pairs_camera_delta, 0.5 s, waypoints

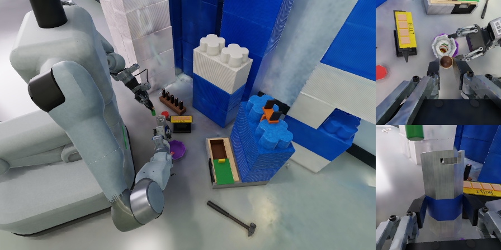R -146 11 1089, -9 -54 84, 98 -18 -1, 52. L -197 -90 1033, 55 74 39, -16 55 -82, 19. Camera 1022, 0 -62 -79

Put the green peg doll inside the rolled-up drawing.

R: position x=+0 y=+0 z=+0 rotation rx=+0.1 ry=+0.0 rz=-0.1 grip=-40 | L: position x=+10 y=-1 z=-1 rotation rx=+0.0 ry=-0.2 rz=-0.2 grip=-6
